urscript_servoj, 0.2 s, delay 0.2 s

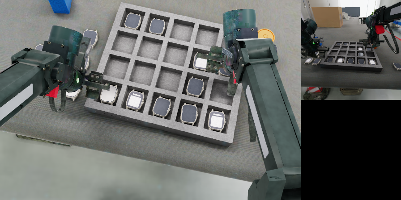R joints 15 153 141 -53 7 16, 584 -106 52, 39 -1 -92, 2 100 0, 41. L joints -6 120 81 -31 -1 -1, 456 236 49, 31 -2 -95, 2 100 -1, 50. Camera 178 1 803, 34 8 -94, 22 -97 0
servoj([0.2641, 2.6628, 2.4598, -0.9234, 0.1266, 0.2803]) # right
rq_move(135) # right
servoj([-0.1008, 2.0996, 1.4101, -0.5386, -0.0214, -0.0204]) # left
rq_move(108) # left

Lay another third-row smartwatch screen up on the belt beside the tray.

servoj([0.2641, 2.6684, 2.4446, -0.8950, 0.1291, 0.2834]) # right
rq_move(138) # right
servoj([-0.1033, 2.1063, 1.4077, -0.5305, -0.0153, -0.0244]) # left
rq_move(106) # left
